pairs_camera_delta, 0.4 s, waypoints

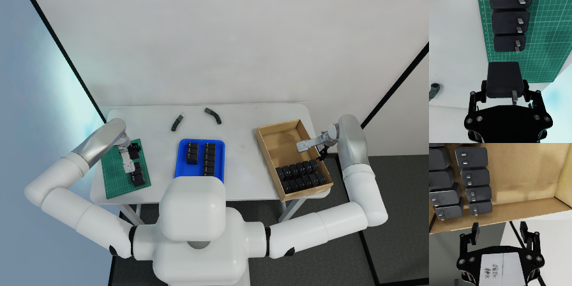R 478 35 1217, -2 34 94, -23 -92 33, 68. L -403 42 1254, -7 34 94, -96 25 -16, 56. Camera 1218, 0 -53 -85

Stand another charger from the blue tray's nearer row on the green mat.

R: position x=+0 y=+0 z=+0 grip=+1 | L: position x=-12 y=-2 z=+0 rotation rx=+0.0 ry=-1.3 rz=-2.1 grip=-14
